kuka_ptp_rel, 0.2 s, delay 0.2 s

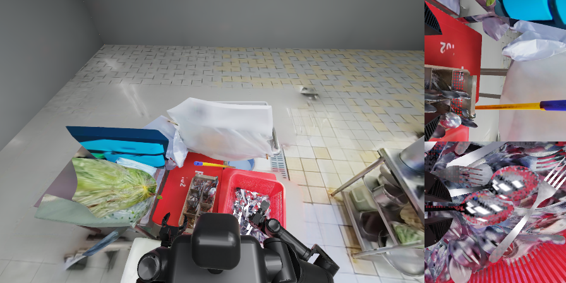R joints 10 -53 27 -125 -120 9 -80, 254 -258 71, 7 -6 -100, -60 -80 0, 20. L joints 70 8 7 -148 8 -2 -4, 268 229 278, 96 -14 -24, -14 -99 1, 94. Camera -42 -4 1337, 63 3 -77, 1 -100 -2

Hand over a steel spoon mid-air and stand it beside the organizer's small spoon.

R: PTP_REL {A1 0.02, A2 0.27, A3 0.43, A4 0.67, A5 0.62, A6 0.08, A7 0.62}
R: GRIP(19.6)
